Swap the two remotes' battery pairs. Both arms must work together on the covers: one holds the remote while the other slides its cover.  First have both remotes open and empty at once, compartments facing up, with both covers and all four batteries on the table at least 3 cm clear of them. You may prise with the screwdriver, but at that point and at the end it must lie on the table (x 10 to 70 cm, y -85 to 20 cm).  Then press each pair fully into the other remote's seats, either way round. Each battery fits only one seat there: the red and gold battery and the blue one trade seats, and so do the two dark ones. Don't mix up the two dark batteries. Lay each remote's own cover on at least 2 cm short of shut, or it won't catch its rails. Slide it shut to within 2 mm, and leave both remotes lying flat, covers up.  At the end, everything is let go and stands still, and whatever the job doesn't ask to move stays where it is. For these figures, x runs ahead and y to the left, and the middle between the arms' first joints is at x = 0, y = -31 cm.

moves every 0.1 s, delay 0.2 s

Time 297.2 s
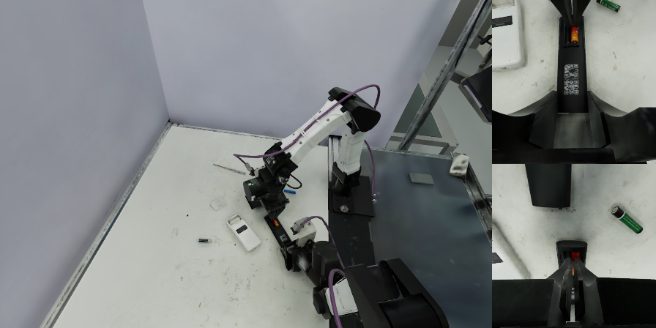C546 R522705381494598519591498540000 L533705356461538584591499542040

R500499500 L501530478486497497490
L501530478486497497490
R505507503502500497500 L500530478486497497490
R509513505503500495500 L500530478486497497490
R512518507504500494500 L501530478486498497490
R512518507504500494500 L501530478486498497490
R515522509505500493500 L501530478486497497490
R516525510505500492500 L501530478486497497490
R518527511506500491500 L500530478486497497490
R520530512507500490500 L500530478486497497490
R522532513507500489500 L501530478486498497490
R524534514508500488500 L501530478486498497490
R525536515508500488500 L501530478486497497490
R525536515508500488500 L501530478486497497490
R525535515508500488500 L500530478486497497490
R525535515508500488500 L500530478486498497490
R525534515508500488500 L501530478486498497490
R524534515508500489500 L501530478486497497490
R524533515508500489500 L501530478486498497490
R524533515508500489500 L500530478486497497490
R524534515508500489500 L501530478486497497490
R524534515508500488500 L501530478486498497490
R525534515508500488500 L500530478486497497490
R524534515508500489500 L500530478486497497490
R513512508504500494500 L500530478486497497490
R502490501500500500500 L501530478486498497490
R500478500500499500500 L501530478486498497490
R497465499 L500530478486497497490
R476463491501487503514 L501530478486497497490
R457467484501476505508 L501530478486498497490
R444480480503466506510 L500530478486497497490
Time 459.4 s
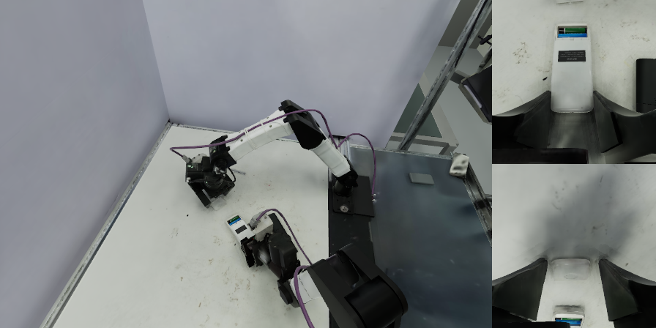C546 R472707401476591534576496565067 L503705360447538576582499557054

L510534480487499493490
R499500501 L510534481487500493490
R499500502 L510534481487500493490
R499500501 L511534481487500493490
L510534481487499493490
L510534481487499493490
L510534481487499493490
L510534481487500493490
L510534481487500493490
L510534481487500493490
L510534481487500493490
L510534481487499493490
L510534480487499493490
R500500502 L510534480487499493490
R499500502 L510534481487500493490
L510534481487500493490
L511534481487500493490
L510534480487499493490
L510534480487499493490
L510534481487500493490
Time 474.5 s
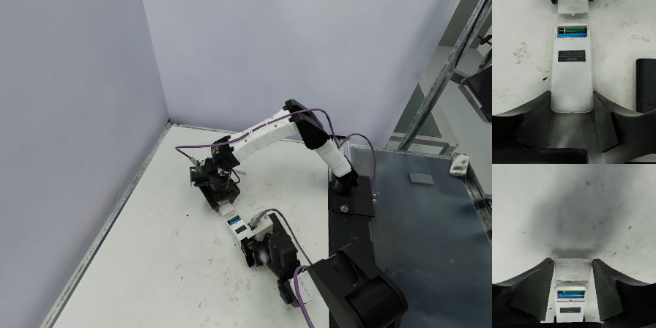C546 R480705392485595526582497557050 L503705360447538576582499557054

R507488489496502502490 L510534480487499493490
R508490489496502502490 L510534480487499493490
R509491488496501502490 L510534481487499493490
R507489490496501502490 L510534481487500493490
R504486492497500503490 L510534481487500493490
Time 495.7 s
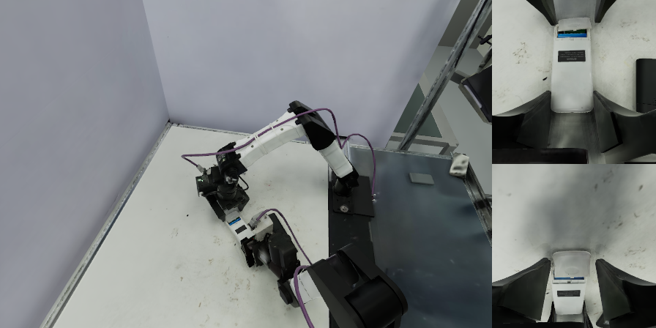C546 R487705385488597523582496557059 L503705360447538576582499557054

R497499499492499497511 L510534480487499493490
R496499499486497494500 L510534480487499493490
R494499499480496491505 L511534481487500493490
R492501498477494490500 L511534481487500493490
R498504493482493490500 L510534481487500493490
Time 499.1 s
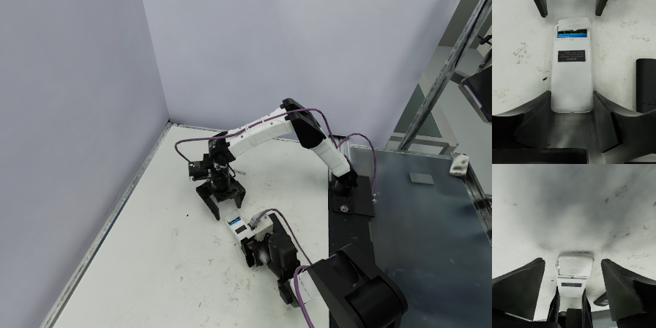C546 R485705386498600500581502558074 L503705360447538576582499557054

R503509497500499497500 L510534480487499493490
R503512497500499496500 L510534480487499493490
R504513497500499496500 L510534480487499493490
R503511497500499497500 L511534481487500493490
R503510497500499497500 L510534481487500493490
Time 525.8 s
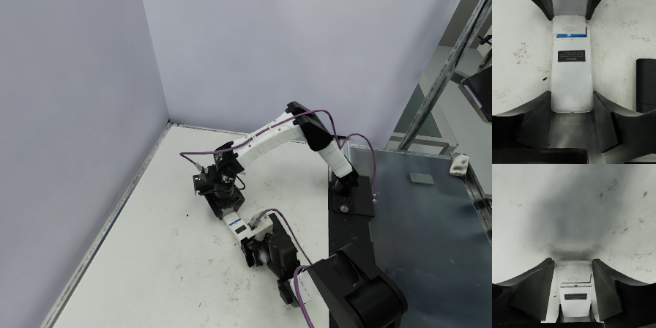C546 R484705385487596524584498554049 L503705360447538576582500557054

R537501464486496487490 L511534481487500493490
R539501462485496486490 L510534480487500493490
R539501462485496486490 L510534480487499493490
R540502461484496486490 L511534480487500493490
R537501464485496487490 L510534480487499493490
R538501463484496486490 L511534481487500493490
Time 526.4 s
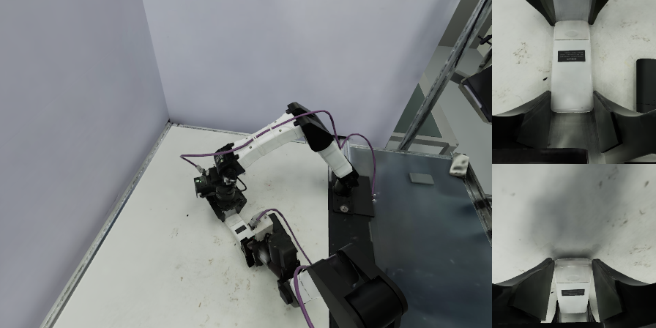C546 R486705383489597523584496555049 L503705360447538576582500557054

R540501461483496485490 L510534480487500493490
R540501461483496485490 L511534481487500493490
R540501462483496485490 L511534481487500493490
R540501461483496486490 L510534480487499493490
R540501461483496486490 L510534480487499493490
R540501462483496485490 L510534480487499493490
R540501462483496485490 L511534481487500493490
R539501462483496485490 L511534481487500493490
R539501462483496485490 L511534481487500493490
R533501468486497488490 L511534481487500493490
R527501475488498491490 L511534481487500493490
R520501482491499493490 L511534480487500493490
R514501488493500496490 L510534480487500493490
R514501487493499496521 L511534480487500493490
R514501487493499496521 L510534480487499493490
R515501487493499495517 L510534480487499493490
R515501491495500495500 L510534480487499493490
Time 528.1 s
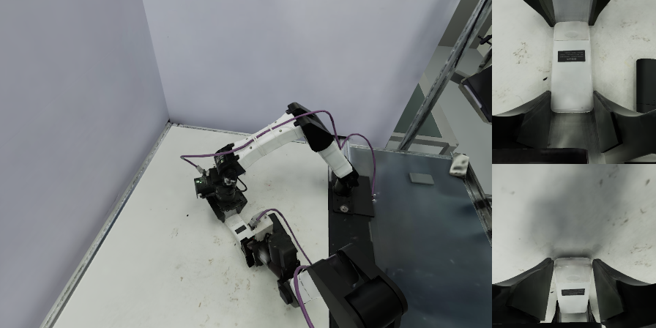C546 R486705382489597521584497555067 L503705360447538576582500557054

R514501496496500496500 L511534481487500493490
R513501497496500496500 L511534481487500493490
R513501497496500496500 L511534481487500493490
R508490502498501498500 L511534481487500493490
R504481506500501499500 L511534481487500493490
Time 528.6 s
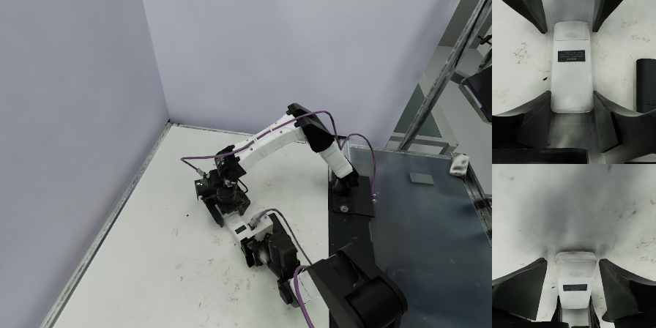C546 R487705380490598519583498555068 L503705360447538576582500557054

R500472511501502501500 L511534481487500493490
R495463514502503503500 L510534480487500493490
R497469513502502503500 L510534480487500493490
R502476513502502501500 L510534480487499493490
R506483512 L510534480487499493490
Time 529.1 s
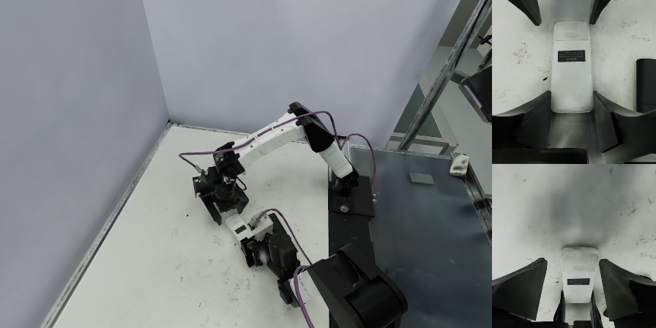C546 R484700381487597520584500555068 L503705360447538576582500557054

R507485510 L510534480487499493490
R505485509 L511534481487500493490
R504484509 L511534481487500493490
R504484508 L511534481487500493490
R504484508 L511534481487500493490
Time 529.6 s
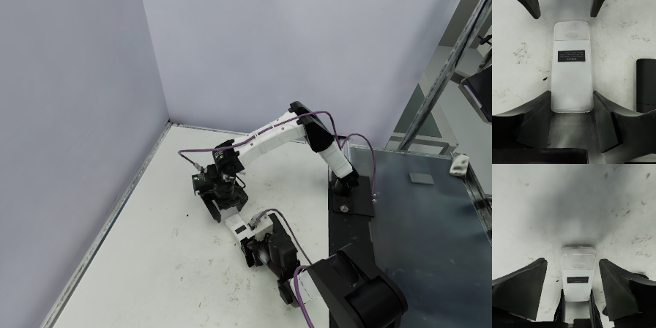C546 R485700381489597521584498555068 L503705360447538576582500557054

R504484508 L511534481487500493490
R503485508 L511534480487500493490
R503485508 L511534480487500493490
R503484508 L511534480487500493490
R503484508 L510534480487499493490
R503484508 L510534480487499493490
R503484508 L510534480487499493490
R503485508 L511534481487500493490
R503485507 L511534481487500493490
R502487505 L511534481487500493490
R502491503 L511534481487500493490
R502494502 L511534481487500493490
R502495502 L511534481487500493490
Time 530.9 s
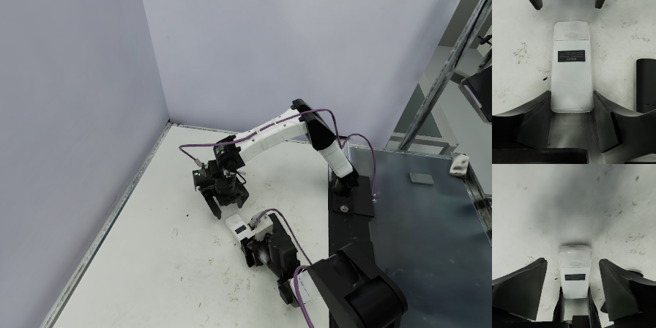C546 R486698383488597521584498554068 L503705360447538576582500557054

R502495502 L510534480487500493490
R502495502 L510534480487500493490
R502495502 L511534480487499493490
R502495502 L510534480487499493490
R501483502 L508528484490499494490
R501471502 L507522488492500495490
R498458506 L505516490494500497514
R496452511 L504512493496500497500
R500462512 L504511493496499498500
R502466516501499497500 L503507496497500498507
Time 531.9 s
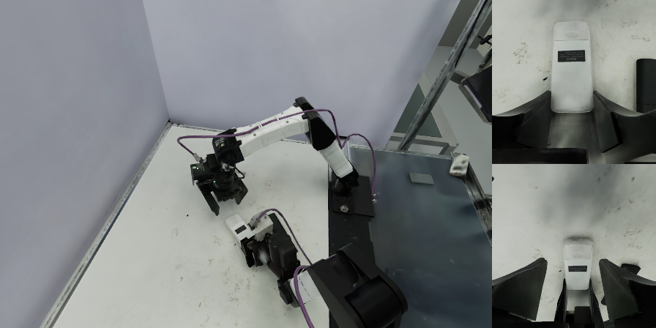C546 R482685384484597520585503553068 L502705359447538576582500558066

R504471517502498494500 L502502499499500499505
R503475515502498493500 L501499501500500500500
R503490511502498493500
R509510508502498490500
R512521504502497488500 L502489500
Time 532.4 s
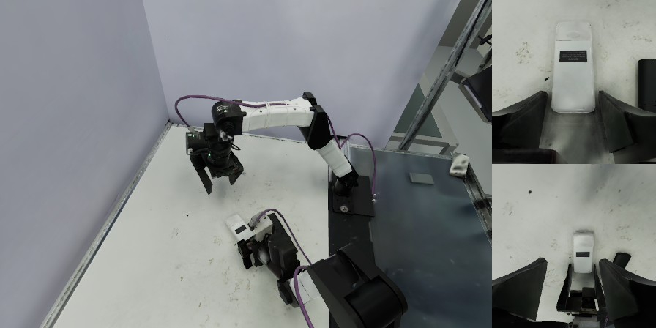C546 R478668388478596520585509551068 L502705359447538576582500558071

R508521501502497490500 L502478500
R504520501501498492500 L505465495
R502518500501498494500 L508454492
R501516500501498495500 L507451493504500501500
R501516500501498495500 L508456492504500501500
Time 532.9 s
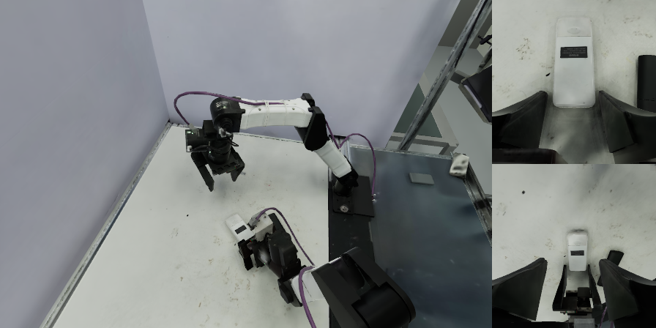C546 R481670389484596521585503552068 L503702357447541574582500558071

R501515500501498495500 L509470490
R501516500501498495500 L510478489
R501516500501498495500 L509480490
R501516500501498495500 L509481491
R501516500501498495500 L508484492
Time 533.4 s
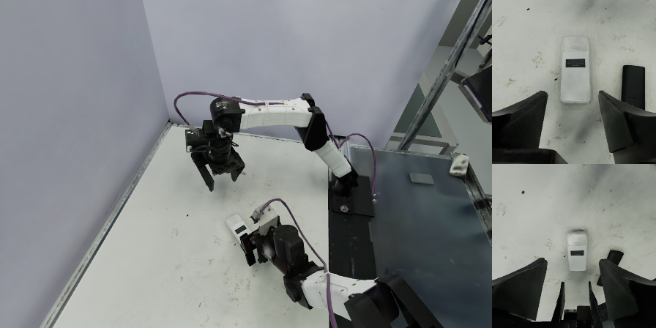C546 R481670389484596521585503552068 L505690355447539575582500558071

R501516500501498495500 L508485493
R501515500501498495500 L508485494
R501513500500499496500 L508484495
R501508500 L507483495503500501500
R501504500 L506486497503500501500
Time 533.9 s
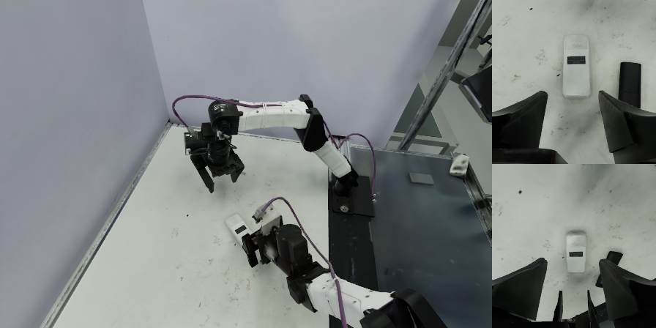C546 R481673389487597522585500553068 L506686352447541574582500558071

R501503500 L506488498503500501500
R502503500 L505490499504500501500
R502503500 L505490500504500501500
R502502500 L504489500504500501500
L504488500504500502500
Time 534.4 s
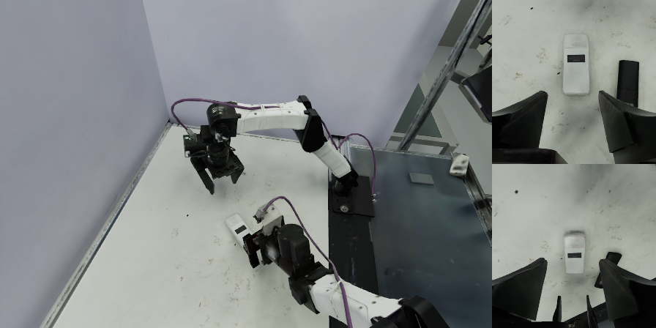C546 R482673389488597522585499553068 L507686351447542574582501558071

L504488500504500502500
L504488501505500502500
L503488501505500502500
L503487501505500502500
R499498499 L503487501505500502500
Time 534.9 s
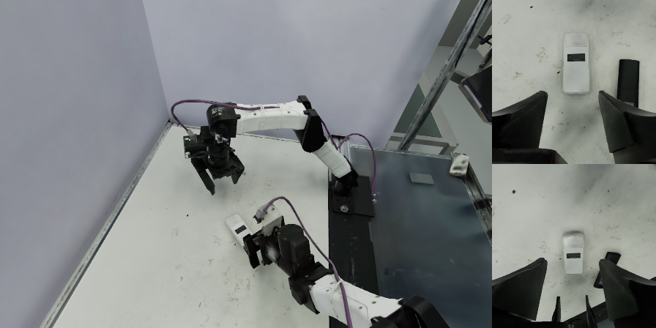C546 R482674390489597522585498553068 L507686351447542574582501558071

R499498498 L503487501505500502500
R499498498 L503487501505500502500
R499498498 L503487501505500502500
R499498498 L503487501505500502500
R499498498 L503487502505500502500
R499498498 L501489502504499501500
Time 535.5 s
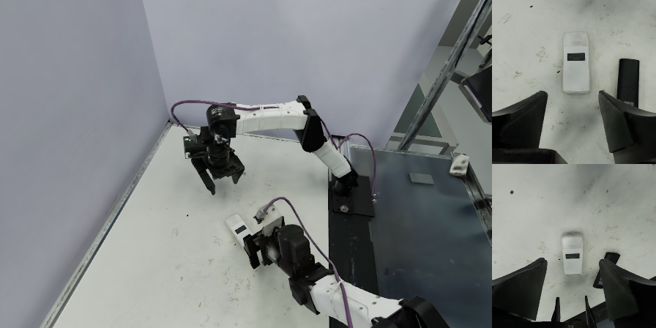C546 R482674390489597522585498553068 L507686351448542574582500558071

R499498498 L500493502503499501500
R499498498 L499497502
R499497498 L499497502
R500497498 L499497502
R500498498 L499497502
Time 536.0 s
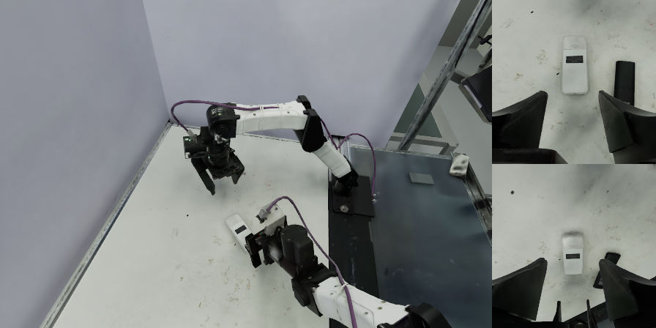C546 R482674390489597522585498553068 L508684351447540575582500557071

R500498498 L499497502
R500498498 L499497502
R500497498 L499497502
R500497498 L499498501
R500497498
R500497499
R500497498
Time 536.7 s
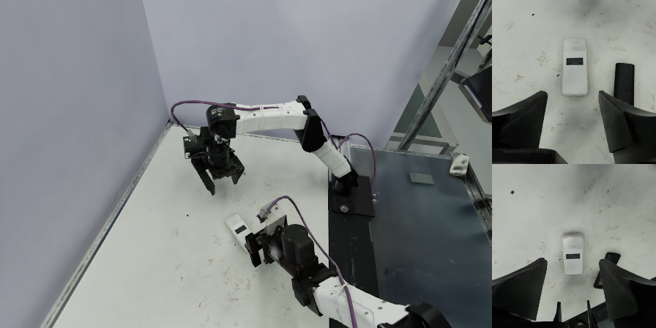C546 R482674390489597522585498553068 L508683352447538575582500558071

R500497499
R500497499
R500497499
R500497499
R500497499
R500497499
R500497499
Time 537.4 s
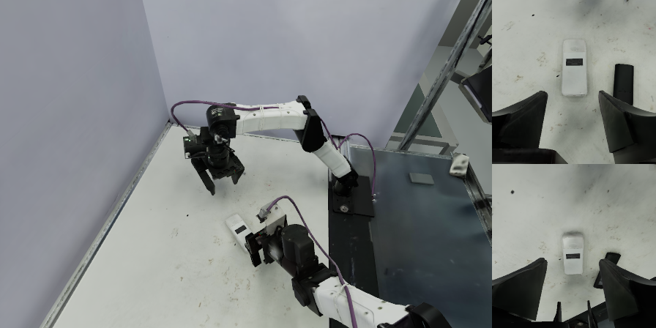C546 R482674389489597522585498553068 L508683352447538576582500558071

R500497499
R500497499
R500497499
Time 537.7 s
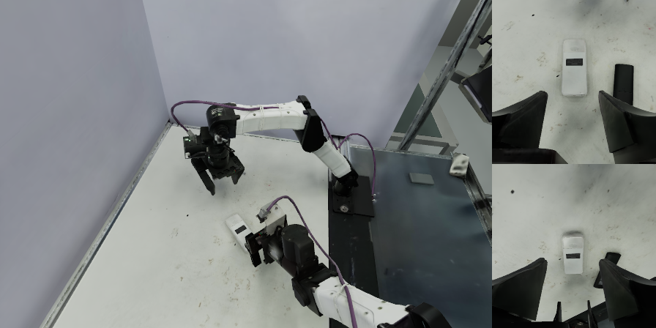C546 R482674389489597522585498553068 L508683352447538576582500558071

done
